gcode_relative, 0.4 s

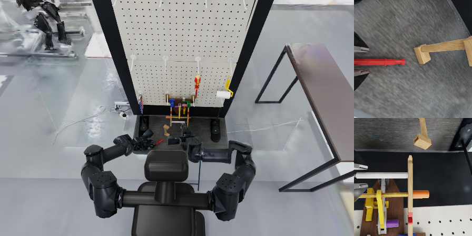R 537 -70 245, 89 20 -41, 43 -1 91, 20. L 500 150 29, 39 -51 -77, -80 -61 0, 26. Camera -149 -43 1369, 55 1 -83, 3 -100 1

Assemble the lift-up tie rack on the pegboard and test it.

T1 G91 G1 X0.0 Y0.0 Z0.0 A0.0 B0.0 C0.0 S19.3
T2 G91 G1 X2.7 Y-3.7 Z-7.7 A0.0 B0.0 C0.0 S26.8
